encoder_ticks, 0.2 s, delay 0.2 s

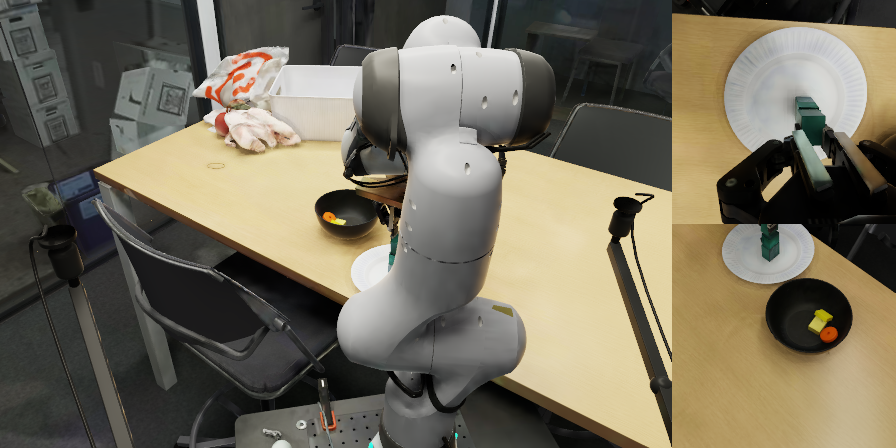R joints -13 -7 4 -144 -1 137 32, 447 -73 105, 0 0 -100, 66 75 0, 25. Camera -515 197 842, 81 -11 -57, -13 -99 -1
1902,1963,2090,413,2038,3604,2416,25

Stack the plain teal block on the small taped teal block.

1896,1967,2098,415,2042,3607,2414,0
